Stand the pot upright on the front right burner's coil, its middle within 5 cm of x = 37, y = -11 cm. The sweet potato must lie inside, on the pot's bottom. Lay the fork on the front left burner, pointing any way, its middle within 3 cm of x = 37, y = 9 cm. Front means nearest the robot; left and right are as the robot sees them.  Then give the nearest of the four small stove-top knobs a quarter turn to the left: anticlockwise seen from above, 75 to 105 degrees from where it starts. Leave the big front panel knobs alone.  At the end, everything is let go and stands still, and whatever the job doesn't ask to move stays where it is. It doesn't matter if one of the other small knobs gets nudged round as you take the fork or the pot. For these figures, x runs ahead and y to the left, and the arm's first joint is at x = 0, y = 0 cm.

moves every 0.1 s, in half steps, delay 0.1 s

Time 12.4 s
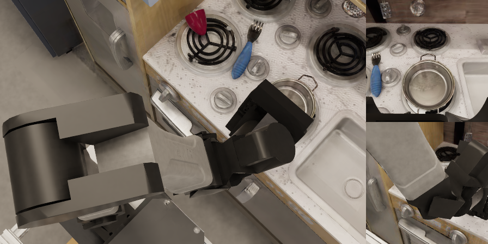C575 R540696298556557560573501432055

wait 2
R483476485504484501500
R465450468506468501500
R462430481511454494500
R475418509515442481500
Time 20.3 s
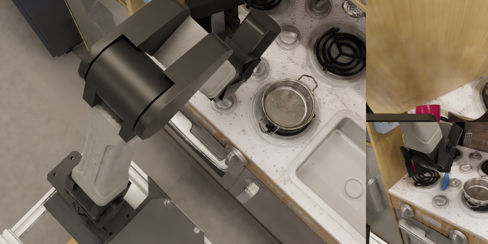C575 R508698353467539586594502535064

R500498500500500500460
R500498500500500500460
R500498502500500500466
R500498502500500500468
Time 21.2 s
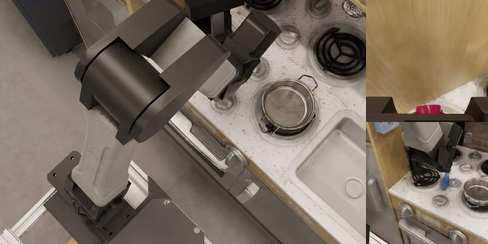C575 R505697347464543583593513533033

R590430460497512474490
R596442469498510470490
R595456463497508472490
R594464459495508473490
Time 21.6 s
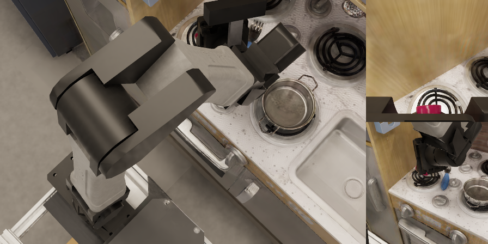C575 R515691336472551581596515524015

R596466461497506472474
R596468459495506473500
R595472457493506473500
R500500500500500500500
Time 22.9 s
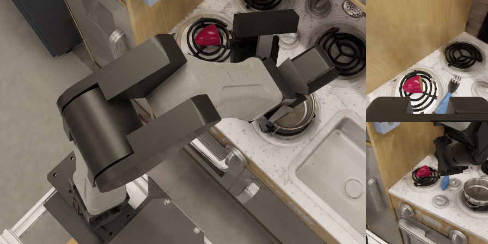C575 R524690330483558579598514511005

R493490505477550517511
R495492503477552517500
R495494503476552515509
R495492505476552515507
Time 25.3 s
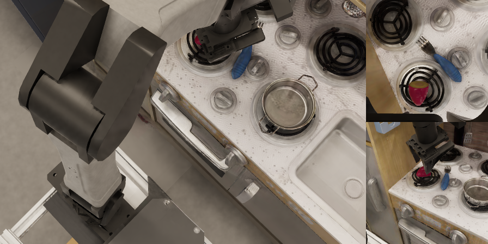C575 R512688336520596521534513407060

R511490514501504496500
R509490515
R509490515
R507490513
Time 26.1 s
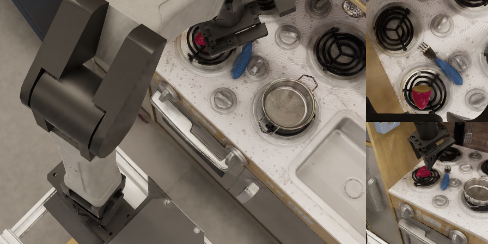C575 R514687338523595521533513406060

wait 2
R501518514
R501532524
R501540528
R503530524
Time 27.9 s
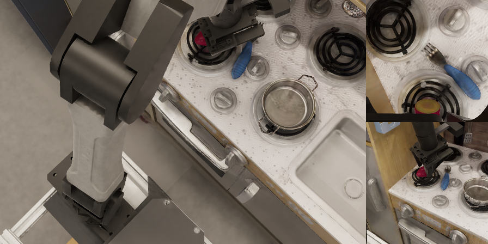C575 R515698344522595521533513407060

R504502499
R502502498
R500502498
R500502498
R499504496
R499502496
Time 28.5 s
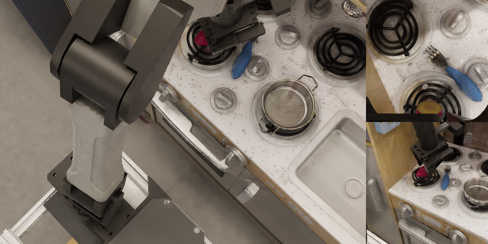C575 R515698345523595522533513407060

R497504496
R497504496
R497504496
R497504496
R497504496
R497502496
R497502496
R497502496
R499502496
R497502496
R497502496
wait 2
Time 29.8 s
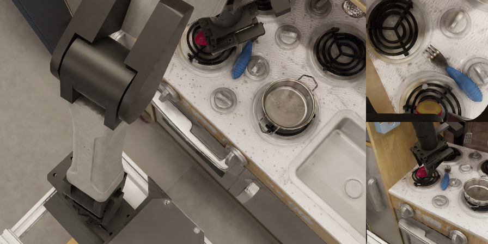C575 R515699344522595521533513407060

hold
hold
R500500500498500498460
R500500500498500498460
R502498500500500498460
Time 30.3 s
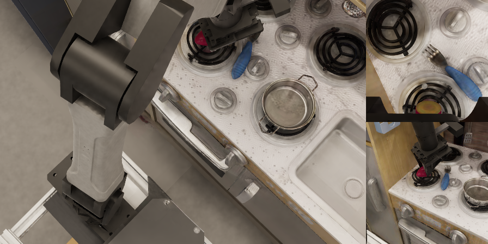C575 R515699344523595521533513407035

R502498500500500500466
R500500500500500500467
R500498502500500500467
R500500500500500500467
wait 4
R502464481504494489490
R504430460506488476490
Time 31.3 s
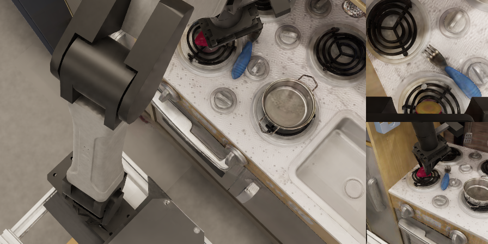C575 R515699344523595521533513407034

R526426446506478470490
R557432450508472468490
R564454461505474475490
R562470451502472477490
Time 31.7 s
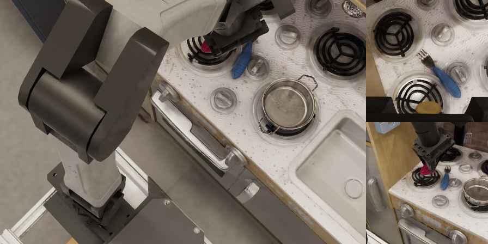C575 R521690335533591526543510410034

R560472453501468475490
R551468461504468479490
R553466461504470481490
R555470461505470485490
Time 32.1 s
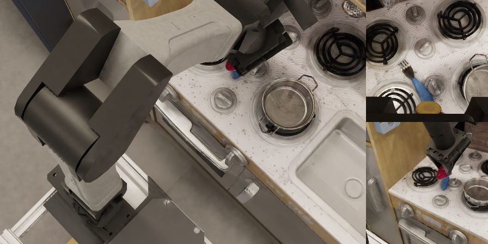C575 R530689327538588528553505415034

R555472461506472487490
R557474458506472487490
R556474462508472488490
R552474465508472488490
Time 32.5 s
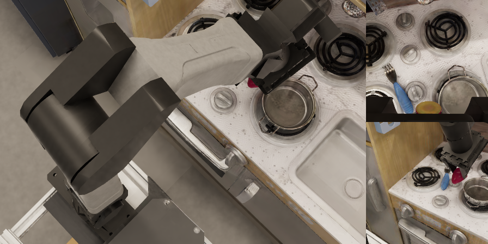C575 R539688318538587531559503420034

R537476482508476488490
R535476493508478488490
R534476495508480490490
R537476493508484490490
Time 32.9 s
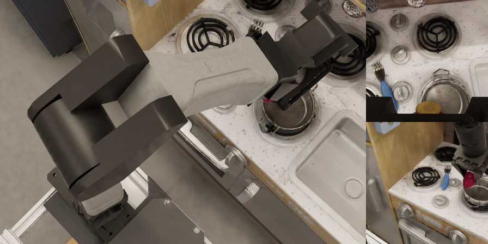C575 R544688313537586535565502424034

R538476495508486490490
R535476501506488491490
R534476506506488491490
R536476505506490491490
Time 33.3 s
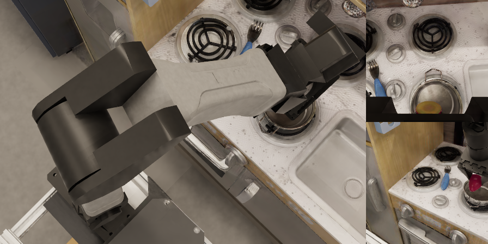C575 R547688310537585536568502427034

R535478503506490491490
R533478502506490491490
R530478506506492491490
R527476511507492493490
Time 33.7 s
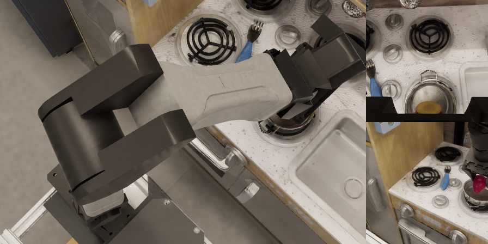C575 R549688308537585537569501428034

R525478513507494493490
R525476513507494493490
R521478512507496493490
R521478512507496493490
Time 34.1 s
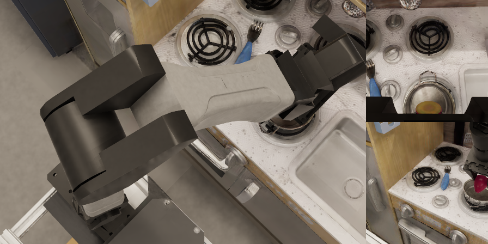C575 R550687308537585538571501429034

R518482509505496495490
R514486507505498495490
R507492505
hold
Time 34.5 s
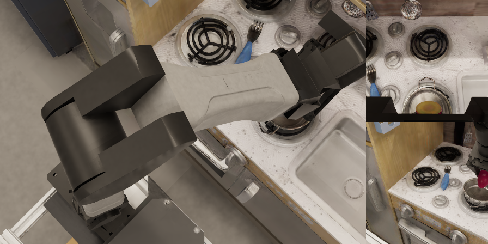C575 R552685310539582541571501430034

hold
hold
R496518499
R493532497
R485548495
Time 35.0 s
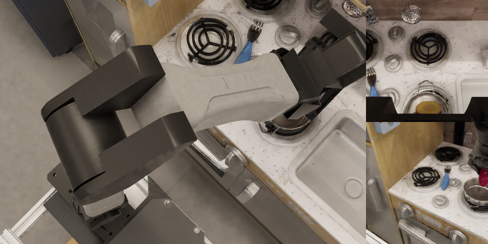C575 R555684311543579543572500430034

R469562488494500511490
R467554486494500511490
R474544491494500509490
R480538494495500507490
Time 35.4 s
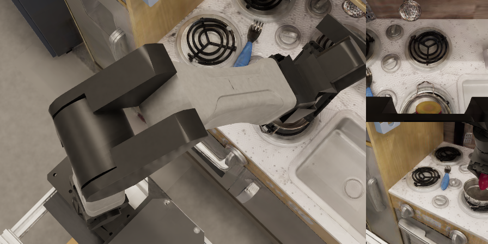C575 R554688311542580543572500430034

R481542496495500507490
R478544494496500509490
R476546492496500509490
R476544492496500509490
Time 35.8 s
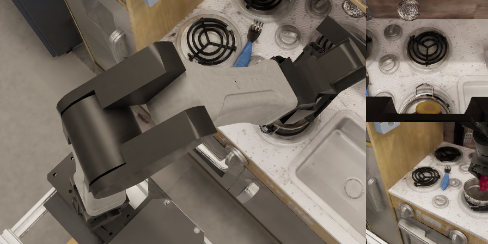C575 R555691311542580543572500430034

R474538493496500509490
R474532491496500509490
R474528491496500509490
R476526491496500509490
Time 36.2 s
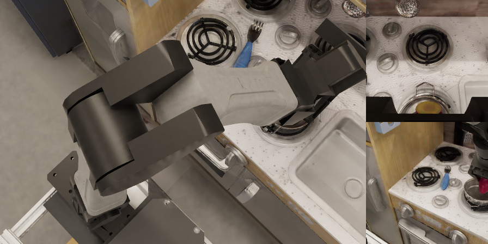C575 R555692311542580543572500430034

R476526492496500509490
R476526492496500509490
R478524492495500507490
R485514495
R493506497
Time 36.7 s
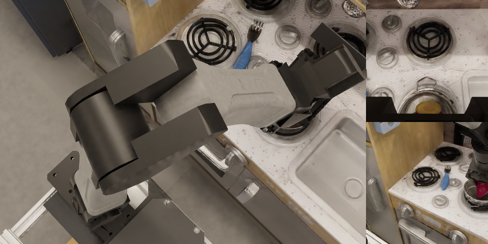C575 R552696310539582542572501430034

hold
hold
R498500500500500500521
R498500500500500500521
R500500500500500500520
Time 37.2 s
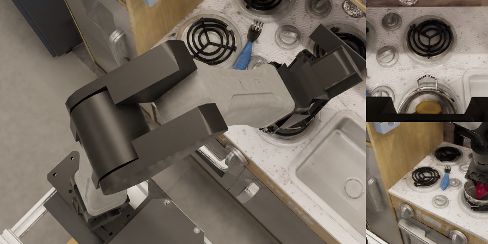C575 R552696310539582541572501430052

hold
hold
hold
hold
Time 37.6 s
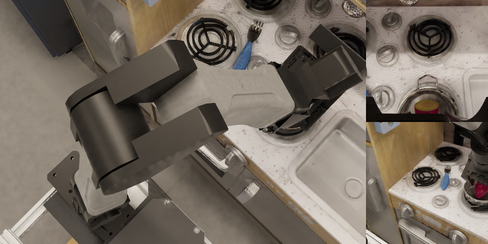C575 R552696310539582541572501430054

hold
R507454505504500489500
R514410507510500480500
R488408523509492482500
R465420540506486487500
R460458536501486496500
R450482534498482502491
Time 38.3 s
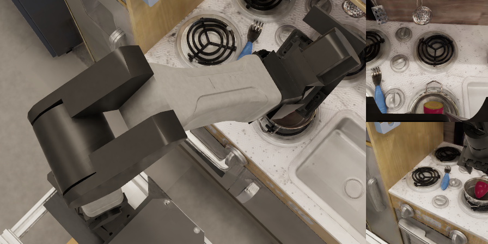C575 R548685315540579546576499435054

R443486532496480503491
R447484533498480502500
R447482539500478500496
R450486536500478500493
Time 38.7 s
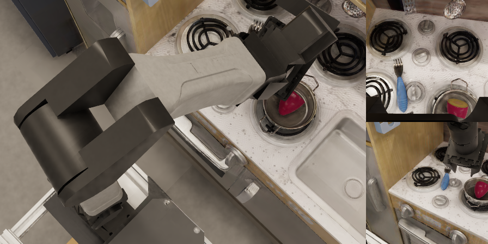C575 R539686321532582547582501443039

R448490535500478500500
R468488523502486498500
R475490517502488498500
R478492514502490498500
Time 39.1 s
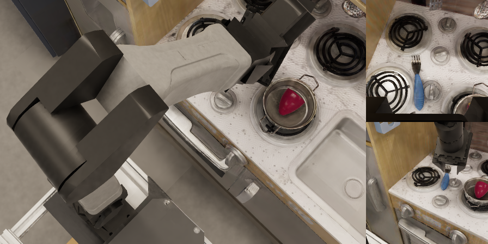C575 R531688325525584548587502452039

R477496517502488500500
R480496514502490500500
R484496513502492500500
R484500511502492500500
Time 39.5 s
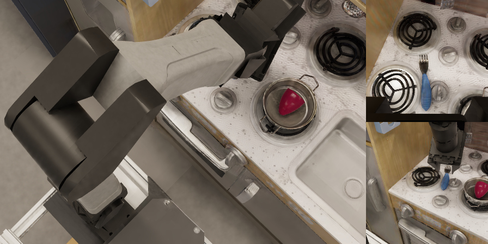C575 R528689327523584549589502455039

R486502511502492500500
R486502511502492500500
R488502513502492500500
R492502510504494499500
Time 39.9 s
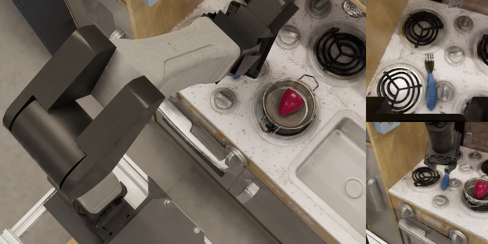C575 R526689328521585549590502457039

R497500507
R499500504
R499498504
R499498504
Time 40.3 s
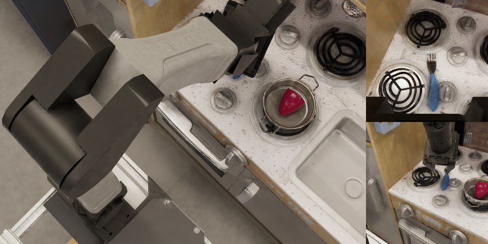C575 R525690329521584549591502458039

R499498504
R499498504
R501498504
hold
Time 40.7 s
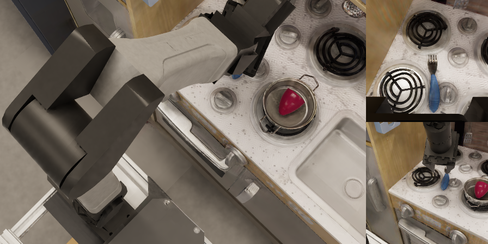C575 R525690329520584550591503459039

hold
hold
hold
R513516512500500498495
R523532522502498498495
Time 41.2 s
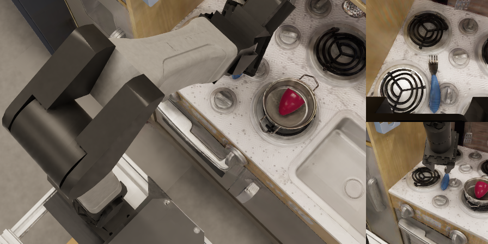C575 R526690330521583552591502459036

R523542526
R521536524
R521514524
R524502528505500495500
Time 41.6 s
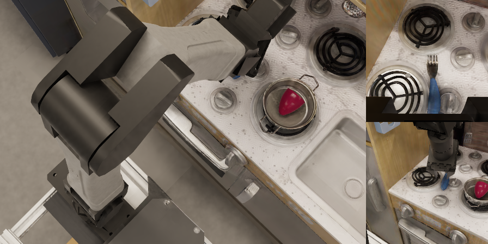C575 R527699331519585550592503460033

R526498529507500493500
R524500528505500493500
R521502522
R521502522
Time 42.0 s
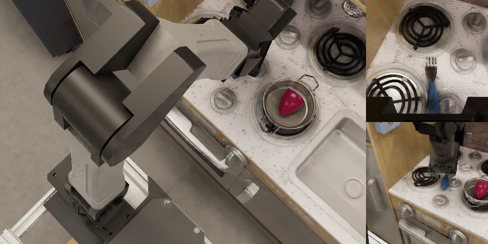C575 R528701333520584551592503460033

R523502524505500495500
R521506524
R518508519
R500500500500500500500
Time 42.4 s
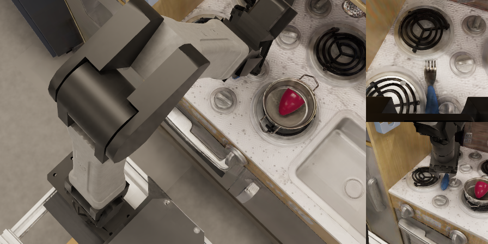C575 R529701334521583552592502460033

R500500500
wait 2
R505500503502500500500
R509498506504498497500
R514498509504498497500
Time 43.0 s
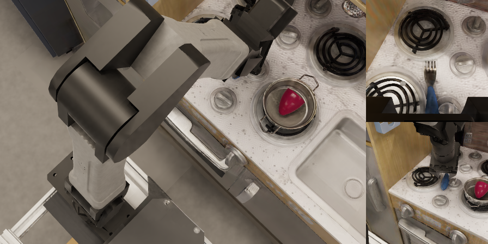C575 R530701335521582553592502461033

R516500511504498497500
R516500511504498497500
R516498511
R514500507
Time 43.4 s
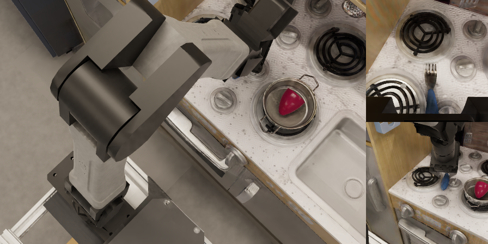C575 R530701335521581554593501462033

R511504506
R511508504
R511508502
R508508500
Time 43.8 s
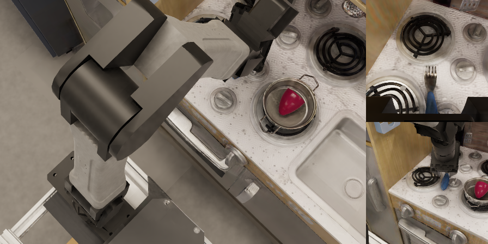C575 R531701336521580556593501463033

R508510498
R508508498
R508508498
R508508498
R508510498
R508508498
R508508498
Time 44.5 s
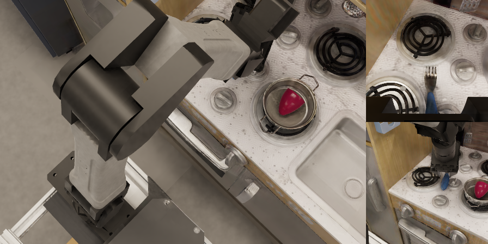C575 R531701336521580556593502463033

R508508498
R509502496
R511496494
R513496491498504498500
R514496489498506498500
R513498491
R511498492
